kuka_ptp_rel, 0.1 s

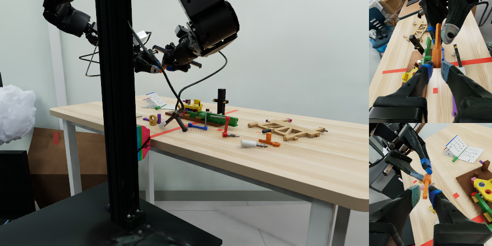R joints 7 32 -40 103 48 28 -29, 229 47 197, 23 90 -36, 87 -35 -33, 12. L joints -26 -64 61 90 -5 -33 -36, 240 87 186, 17 -91 -39, -94 -3 -34, 13. Camera -400 -547 230, 75 61 -25, 63 -77 0

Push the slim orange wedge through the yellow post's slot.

R: PTP_REL {A1 -0.02, A2 0.16, A3 -0.08, A4 0.19, A5 0.00, A6 0.13, A7 -0.13}
R: GRIP(19.2)
L: GRIP(0.0)
